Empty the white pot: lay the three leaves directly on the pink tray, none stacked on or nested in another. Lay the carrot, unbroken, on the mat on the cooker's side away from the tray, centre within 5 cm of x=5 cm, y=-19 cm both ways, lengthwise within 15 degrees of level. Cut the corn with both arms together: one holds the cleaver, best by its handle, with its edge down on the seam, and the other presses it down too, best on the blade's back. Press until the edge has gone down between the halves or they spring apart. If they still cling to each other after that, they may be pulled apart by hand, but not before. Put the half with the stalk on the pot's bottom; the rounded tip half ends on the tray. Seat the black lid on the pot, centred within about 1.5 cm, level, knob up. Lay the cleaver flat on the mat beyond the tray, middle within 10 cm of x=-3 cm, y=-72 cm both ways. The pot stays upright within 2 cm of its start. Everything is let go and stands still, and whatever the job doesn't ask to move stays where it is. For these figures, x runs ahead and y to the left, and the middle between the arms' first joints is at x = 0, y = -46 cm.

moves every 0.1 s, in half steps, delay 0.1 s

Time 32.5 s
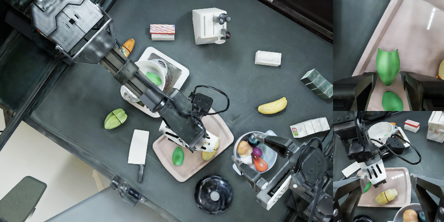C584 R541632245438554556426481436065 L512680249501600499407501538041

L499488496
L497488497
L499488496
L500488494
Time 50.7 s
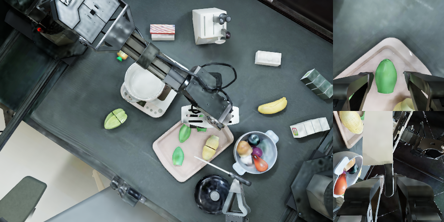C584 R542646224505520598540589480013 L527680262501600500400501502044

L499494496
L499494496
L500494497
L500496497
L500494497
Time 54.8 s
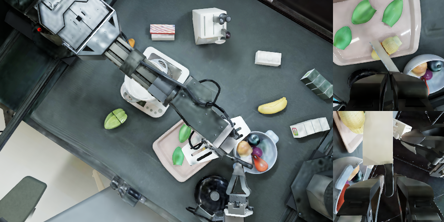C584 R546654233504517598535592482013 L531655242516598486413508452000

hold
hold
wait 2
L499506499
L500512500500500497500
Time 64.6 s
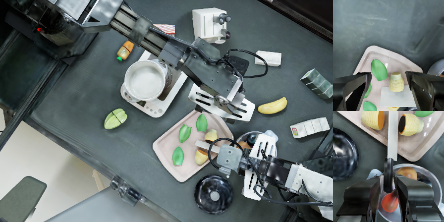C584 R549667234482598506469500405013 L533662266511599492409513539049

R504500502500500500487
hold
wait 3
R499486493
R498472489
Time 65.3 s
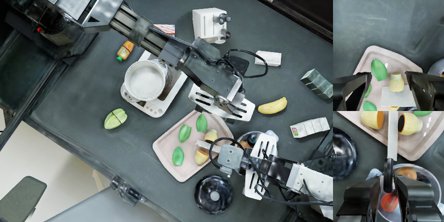C584 R550667234482598506469500405013 L533662266511599492409513539049

R492454483
R483438478
R479426471504498504490
R480422464506500503490
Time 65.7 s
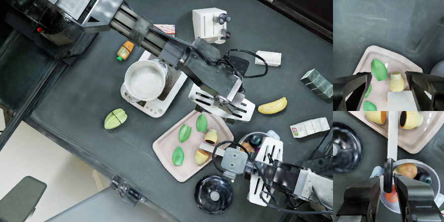C584 R552660230485599505467500406013 L533662266511599492409513539049

R495440450513500502490
R509460438518502499490
R523480430523502498490
R535494428524502494490
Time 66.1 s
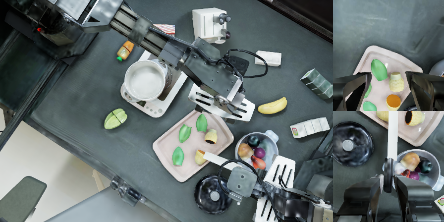C584 R554653221487598514463509407013 L533662266511599492409513539049

R537500428524502494490
R522500453519498497490
R523500454519498497490
R531502448520504495490
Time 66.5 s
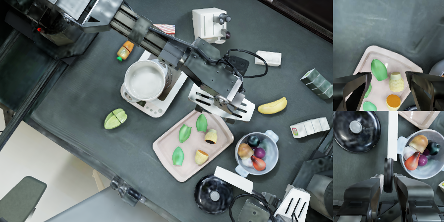C584 R560653211491596526460521410013 L533662266511599492409513539049

R539504430524502494490
R528504448519498494490
R529512452522500494490
R532520449526508493490
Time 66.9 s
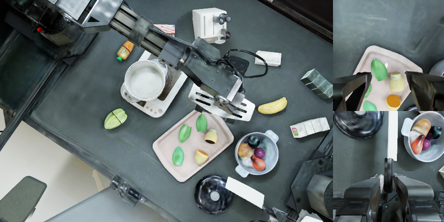C584 R567655202496593537458532415013 L533662266511599492409513539049

R532518446526504493490
R525528456527502494490
R520536468527506494490
R515538472524506494490
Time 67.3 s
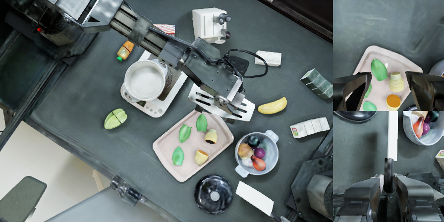C584 R573661195503585552457549424013 L533662266511599492409513539049

R511534479520504495490
R506528486517502498490
R503524489514502498490
R501520489511502501490
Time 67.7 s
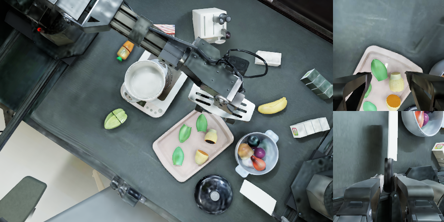C584 R576667194509578562457559432013 L533662266511599492409513539049

R499516487508500500490
R499514487507500502490
R499514487507500502490
R498514489507500502490
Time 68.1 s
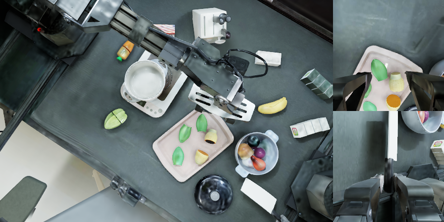C584 R577670194511575566457563436013 L533662266511599492409513539049

R498512489
R496506490
R496502490
R496500490
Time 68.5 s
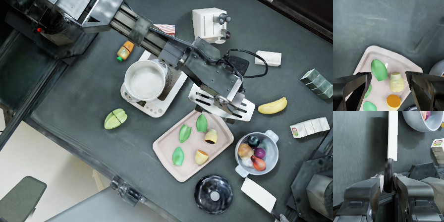C584 R577671194511573567457564437013 L533662266511599492409513539049

R496500490
R495500488
R496498493
R497498497
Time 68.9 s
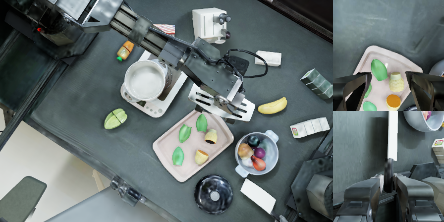C584 R577671193510574567456564437013 L533662266511599492409513539049

hold
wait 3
R498508510506500495490 L501506477501496501500
R499516520510498491490 L498514456501494504500
R499522525510498491490 L497526435503492506500
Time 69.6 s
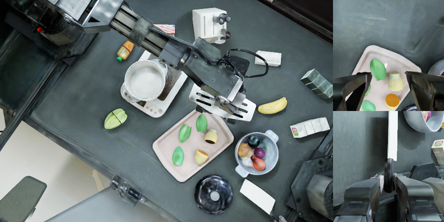C584 R577672193511571569458566438013 L534662265510599492408512536049

R499522525509498492490 L494532419503494506500
R502520523506500495490 L494534422503494506500
R505518520 L494538427503494506500
R505512517 L497546449503496503500
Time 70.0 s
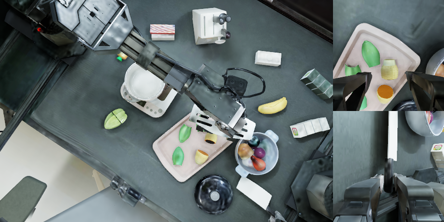C584 R576676195511569571460569439013 L533666252507600494406509532049

R504506513 L499552466
R506504513 L502538482
R507502510503502497514 L503532486
R505502509 L501534489
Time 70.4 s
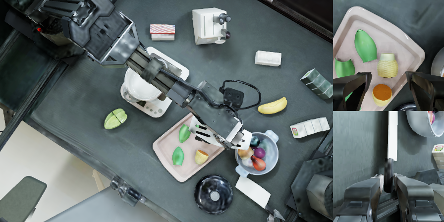C584 R576676196511569572460569439014 L533672249507600495406508532049

R507502510 L500530492
R503498506500502500505 L497530494
R501496501497502503500 L495534494
R501496501 L493534495
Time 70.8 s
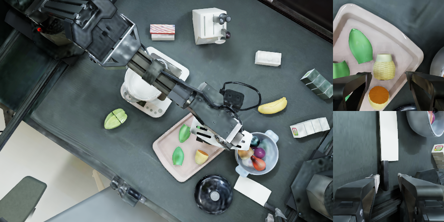C584 R576676196511569572460569440028 L534674248508599494406510532049

R499494499491500505508 L492528497
R496492496487500509507 L492522497
R496492496488500508500 L492520497
R496492496490502509508 L492518497
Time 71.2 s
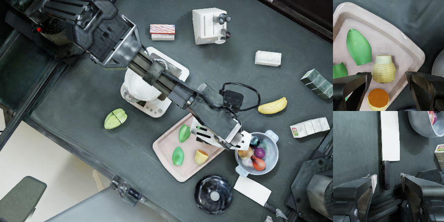C584 R575675195508573568458564436035 L534675248508599494406510532049

R495492494488502511508 L493518498
R496492496488500508500 L493514495
R499496501493500504500 L494508497501498501475
R503498503 L496504498501498501475
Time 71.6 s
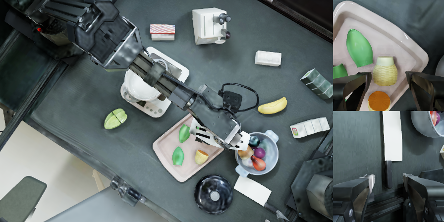C584 R574674193505577564455559433042 L533677248507600495405508531039

R501500504 L500502500500500500485
R501498504 L500500500500500500491
R503498503 L500500500500500500491
R503500503 L500500500500500500491
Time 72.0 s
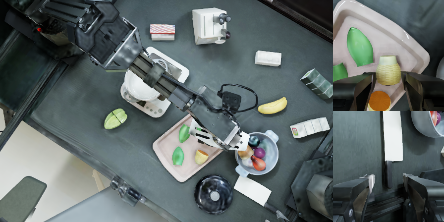C584 R574674193505577563455558432042 L533677248507600495405508531034

hold
hold
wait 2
R497480500 L500486500
R493458498 L499470501
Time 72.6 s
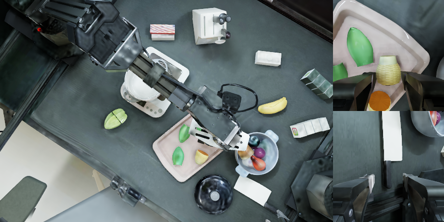C584 R574673194505577563455558432042 L533677248507600495405508531034

R476454500492500510500 L493446507
R456462502485498516500 L490424509
R436478507478498523500 L475416523497500497490
R425488509473498527500 L457422536
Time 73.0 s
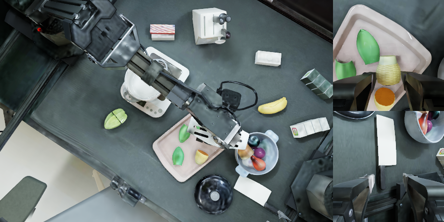C584 R569667195500582558452551428042 L530671250505600497405506531034

R440494506479498522500 L463444531
R449496509482498519500 L459448532499500499490
R450498510481496517500 L451452539
R443498511478496520500 L444446545500500500490
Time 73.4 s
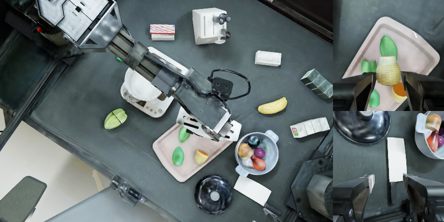C584 R559666197489588546447534422042 L521664257503600498405504531034

R460498509485498513500 L465460529
R460498507485498513500 L463462531
R456500508484496515500 L454460539500500500490
R444498510479498519500 L445452547
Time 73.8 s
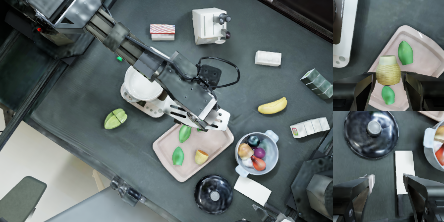C584 R552666199481591536446521419042 L513659263502600499405503531034

R461498508485498513500 L464464532
R460498507484498512500 L464470535500500500490
R453498505481496515500 L454474545
R444498510478498517500 L444468554
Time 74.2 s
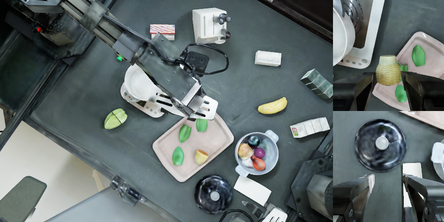C584 R545666201473593527446508416042 L505654269501600499405501531034

R460496507484500512500 L441478557
R479496500493500507500 L439488558
R489496494 L439494561
R490496492 L441498559
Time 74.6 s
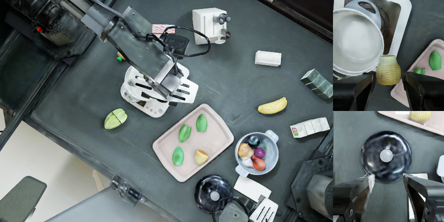C584 R541666203470593521445501417042 L494651279502600499405502531034

R490496492 L441502559
R490498492 L461502543
R492498494 L477516529
R492496494 L483532520
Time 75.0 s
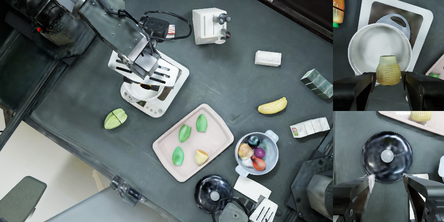C584 R541666202469593521445500416042 L486651286502600499405503531034

R496498496 L491548514
R496498498 L497552508
L503552506
L503542506
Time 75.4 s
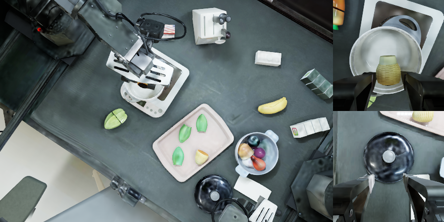C584 R540665202468593521445500416042 L484659287503600498405504531034

L503536506
L503534506
L503534506
L503530506
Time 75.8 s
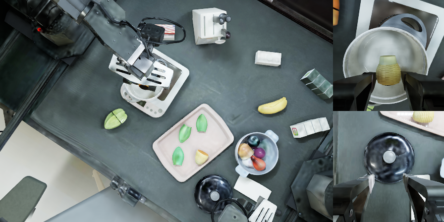C584 R540665202468593521445500416042 L484663287503600498405504531034

L501528504
L503526506
L500528506
L500524506
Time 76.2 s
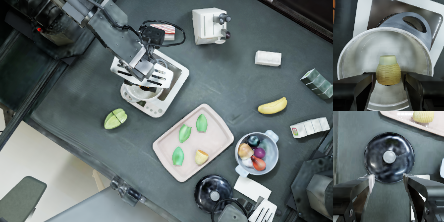C584 R540665202468593521445500416042 L484666287503600498405504531034

L501518507
L500514506
L501510507
L498510507
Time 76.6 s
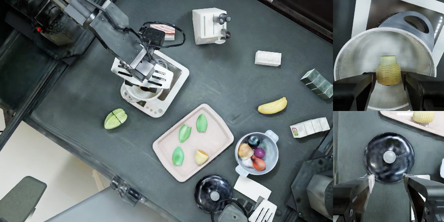C584 R540665202468593521445500416042 L484667287503600498405504531034

L498510507504500504514
L500508506503500503510
L501504501501500501506
hold
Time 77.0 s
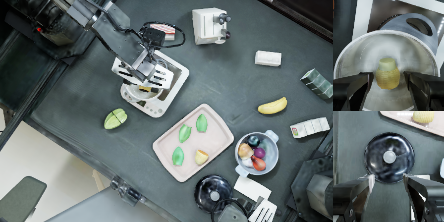C584 R540665202468593521445500416042 L484669288502600499405502531044

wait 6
L503496497
L501498499
hold
hold
hold
hold
hold
R491508505 L500476500
R485516511 L499450501
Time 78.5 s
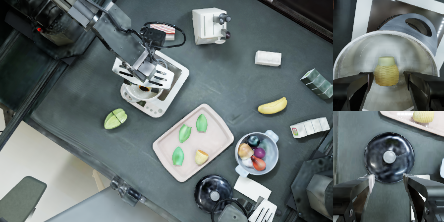C584 R540666202468593521446500416042 L484668288501600500405501531043

R475520517 L499428501
R472522523 L497420500
R474522521 L484436504499502499500
R476524519 L471452504499504499500
